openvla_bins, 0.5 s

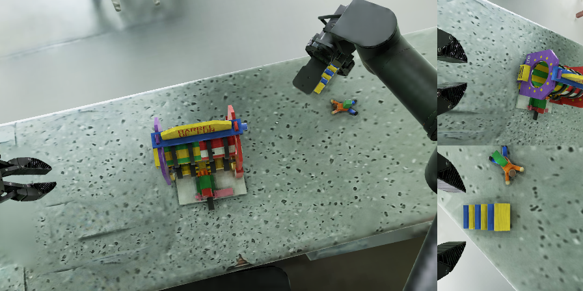R 278 -213 1034, 18 4 98, -80 -57 17, 67. L -352 67 827, 52 3 85, 40 87 -28, 27. Camera 1018, 0 -31 -95

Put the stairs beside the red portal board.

127 131 139 127 129 124 166 128 128 128 128 128 128 69
